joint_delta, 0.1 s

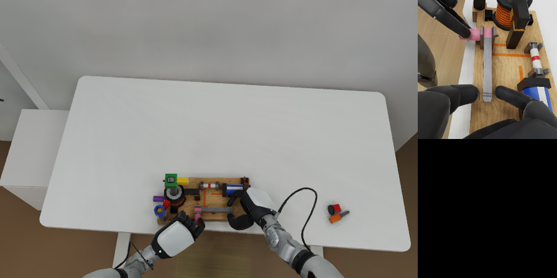R joints -23 -61 65 -4 25 8 -14, 323 -97 66, 6 68 -73, 100 -1 8, 21, tips -11 94 189, -11 130 193, -17 98 120, -37 101 116, -58 103 121. L joints -25 47 -99 19 51 36 71, 289 6 58, 71 -52 -47, -1 -67 74, 18, tips -6 87 196, -5 120 199, 5 92 124, 26 97 121, 46 101 126. Camera -3 -30 1193, 45 0 -89, 0 -100 0

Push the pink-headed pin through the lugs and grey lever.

R500500500500500500500506t500500500i500499500 L500500499499500503499482t500500500i500500500
